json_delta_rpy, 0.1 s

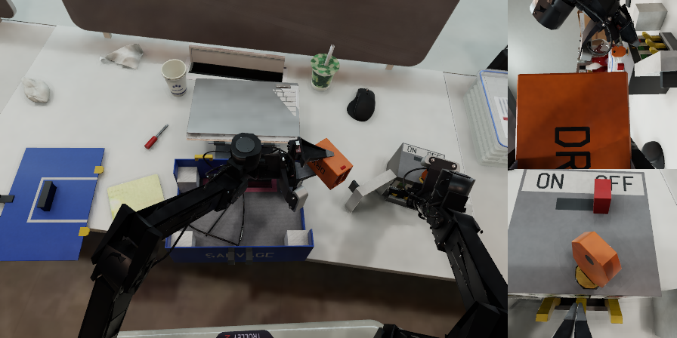R 355 -446 101, 64 -25 -73, -36 -93 0, 0. L 380 -189 209, 5 -100 0, -1 0 -100, 68. Camera 4 8 850, 49 -5 -87, -4 -100 4

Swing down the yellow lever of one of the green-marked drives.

{"right": {"position": {"x": 0.0, "y": -0.2, "z": -2.7}}, "left": {"grip": 0.31}}
